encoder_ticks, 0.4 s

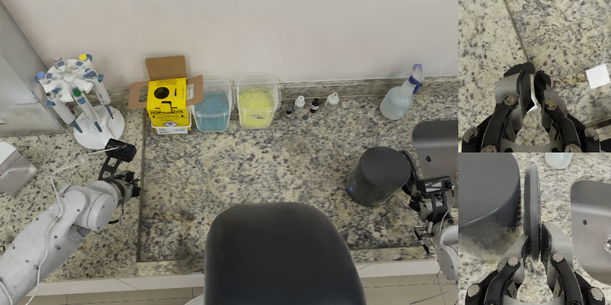R joints -5 23 -18 -115 -17 3 -5, 397 -505 121, 91 3 -41, 9 -99 14, 11. L joints 45 -15 -49 -123 12 21 -58, 435 276 150, 54 -19 -82, -34 -94 -1, 0. Camera 57 39 1093, 43 -3 -90, -5 -100 0
1991,2309,1843,741,1852,2085,1988,11,2564,1879,1486,645,2185,2291,1389,0

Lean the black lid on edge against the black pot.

1989,2300,1831,744,1850,2095,1976,1,2564,1879,1486,645,2185,2291,1389,0
